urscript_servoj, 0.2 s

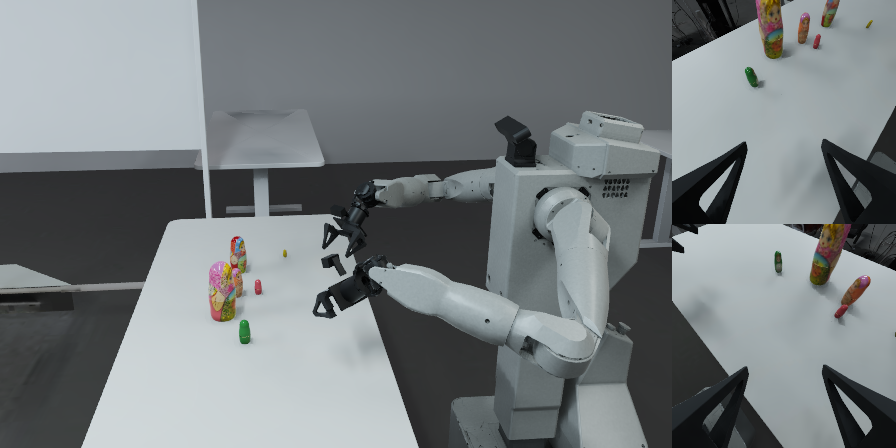R joints -57 -57 55 115 -82 -54 -10, 609 -111 138, 53 53 -66, 71 -71 1, 89. L joints 45 63 -38 -103 55 52 26, 660 269 142, 54 -52 -66, -70 -71 -1, 89. Torso joints -520. Base. Camera 760 1772 911, -7 -94 -34, -100 8 0
servoj([-0.9936, -0.9921, 0.9661, 2.0091, -1.4366, -0.9387, -0.1752]) # right
rq_move(2) # right
servoj([0.7903, 1.0994, -0.6642, -1.7917, 0.9597, 0.9146, 0.4600]) # left
rq_move(2) # left
set_torso([-0.520])
set_base([0.000, 0.000, 0.0000])

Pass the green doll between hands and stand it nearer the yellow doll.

rq_move(3) # left
set_base([0.009, 0.002, 0.0000])
